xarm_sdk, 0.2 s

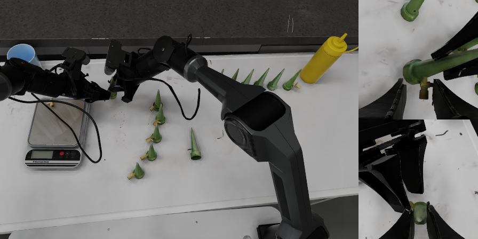R 421 98 90, 10 68 -72, 99 -12 2, 13. L 411 132 66, 21 -66 -72, -59 -67 45, 28. Camera 2 5 718, 44 -11 -89, -8 -99 9
right.set_servo_cartesian([421.4, 97.9, 89.7, 178.7, -43.5, 83.9])
right.set_gripper_position(115)
left.set_servo_cartesian([410.8, 132.1, 66.3, 148.0, -31.9, -23.0])
left.set_gripper_position(240)

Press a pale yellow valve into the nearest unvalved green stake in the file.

right.set_servo_cartesian([421.8, 97.9, 89.8, 178.6, -43.6, 83.9])
right.set_gripper_position(0)
left.set_servo_cartesian([404.8, 138.0, 72.7, 147.8, -32.1, -23.2])
left.set_gripper_position(245)
